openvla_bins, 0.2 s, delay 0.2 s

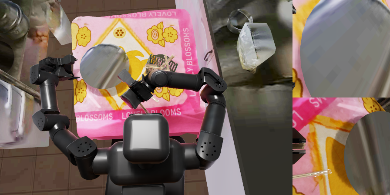R -83 -25 1128, -30 2 95, 68 -70 23, 11. L -423 -177 1277, 52 2 85, 16 98 -12, 105. Camera 1244, -1 -29 -96

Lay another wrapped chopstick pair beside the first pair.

119 138 135 127 132 122 0 128 128 128 128 128 128 255
